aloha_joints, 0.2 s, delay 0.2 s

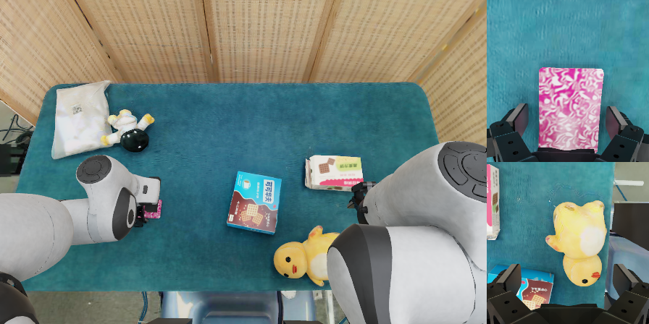R joints 1 -41 1 -153 -1 112 45, 327 -247 301, -2 -3 -100, -100 -3 2, 85. L joints 2 15 2 -149 -2 164 50, 426 285 14, -2 0 -100, -100 -1 2, 72. Camera 240 -20 876, 37 1 -93, 2 -100 0
[0.039, 0.270, 0.038, -2.605, -0.031, 2.855, 0.880, 0.85, 0.012, -0.707, 0.016, -2.673, -0.016, 1.948, 0.778, 1.00]

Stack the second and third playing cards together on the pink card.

[0.029, 0.266, 0.043, -2.613, -0.025, 2.860, 0.866, 0.84, 0.012, -0.707, 0.016, -2.673, -0.016, 1.948, 0.778, 1.00]
